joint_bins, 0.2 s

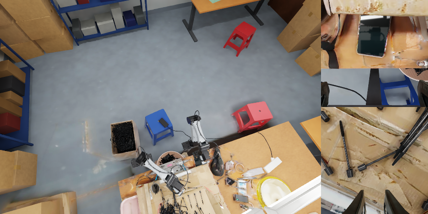R joints 37 96 84 -61 4 9, 304 -54 233, 28 12 -95, 47 -88 2, 23. L joints -2 48 38 -68 -2 -3, 144 269 168, 20 2 -98, 1 -100 -1, 97. Camera 236 -154 1726, -40 13 -90, 31 95 0

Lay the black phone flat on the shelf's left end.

132 139 134 131 126 126 61 151 133 110 141 131 154 254
